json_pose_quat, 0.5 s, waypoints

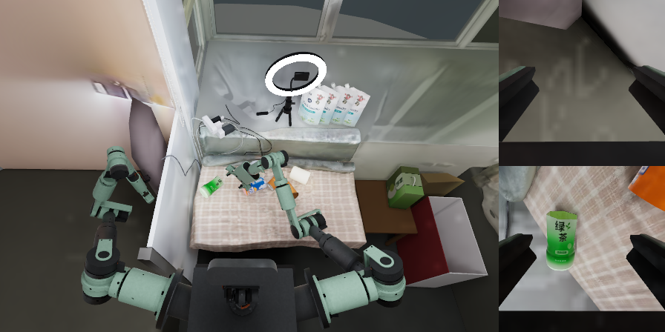R 536 64 134, 21 44 -88, -54 -69 -47, 75. L 404 449 235, -1 0 -100, -72 -70 1, 75. Camera -117 -8 1368, 51 0 -86, 1 -100 1
{"right": {"position": [0.536, 0.064, 0.134], "rotation": [0.248, -0.920, 0.303, -0.030], "gripper": 0.075}, "left": {"position": [0.404, 0.449, 0.235], "rotation": [0.003, 0.921, -0.390, -0.005], "gripper": 0.075}}

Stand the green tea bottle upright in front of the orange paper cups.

{"right": {"position": [0.551, 0.133, 0.114], "rotation": [0.264, -0.904, 0.335, -0.001]}, "left": {"position": [0.404, 0.449, 0.236], "rotation": [0.003, 0.921, -0.389, -0.005]}}
